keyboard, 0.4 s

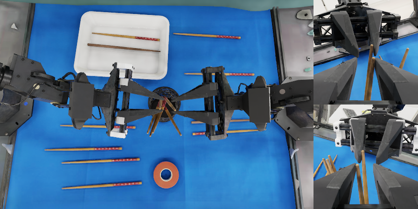R 51 434 91, -100 3 -8, -8 -29 95, 18. L 10 433 94, 99 3 -10, -10 28 -95, 19. Camera 665, 2 98 21, 100 -2 0

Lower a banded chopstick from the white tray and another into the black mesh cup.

R> d17 r16 s3 l1 L> a19 r18 s4 i2 j1
